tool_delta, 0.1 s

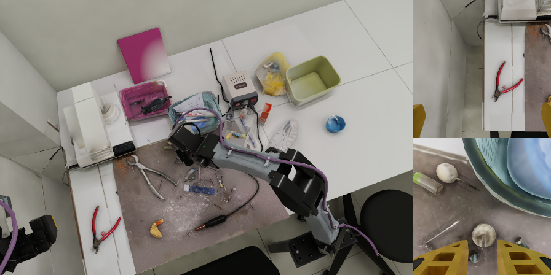R -60 922 337, -26 89 39, 83 -1 56, 19. L -393 643 48, -20 86 46, 93 2 36, 93. Camera 959, 0 92 38, 100 0 0

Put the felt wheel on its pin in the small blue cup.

R504500506500501501501 L500500500
